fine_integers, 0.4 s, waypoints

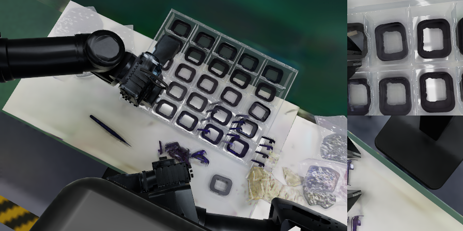R 161 21 11, 0 0 -100, 80 60 0, 47. L 324 164 19, 0 0 -100, -11 -99 0, 10. Camera 170 7 859, 17 9 -98, 45 -90 0
16140,2142,1130,-14091,-28071,-35,4709,32352,16361,1907,-31321,1735,-2,993

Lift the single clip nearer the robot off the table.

16022,2023,744,-14107,-28035,41,4579,32362,16350,1919,-31315,1731,-15,972
